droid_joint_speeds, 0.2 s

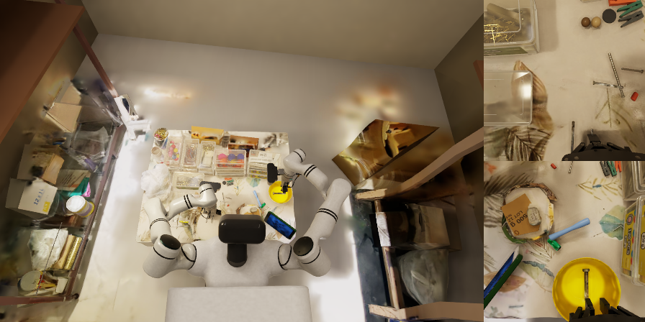R joints 61 76 -133 -69 -97 -84 128, 378 -230 102, 0 0 -100, 100 0 0, 17. L joints -44 -103 128 96 131 95 -241, 256 125 16, 0 0 -100, -11 -99 0, 1. Camera -122 6 1365, 46 -2 -89, 0 -100 2

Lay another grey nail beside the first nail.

[0.00, 0.00, 0.00, 0.00, 0.00, 0.00, 0.00, 0.72, 0.04, -0.03, 0.05, -0.07, 0.06, -0.08, 0.03, 1.00]
